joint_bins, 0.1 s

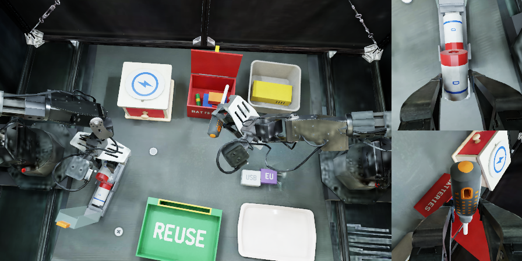R joints -2 -10 32 -35 31 -34, 85 -49 198, 31 61 -72, 43 59 68, 29. L joints 11 -13 48 -23 65 130, -39 257 89, -40 11 -91, 30 95 -2, 32. Camera -182 12 923, 30 0 -95, 4 -100 1

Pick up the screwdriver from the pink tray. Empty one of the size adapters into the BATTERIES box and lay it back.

128 128 128 128 128 128 55 129 130 128 127 127 129 71
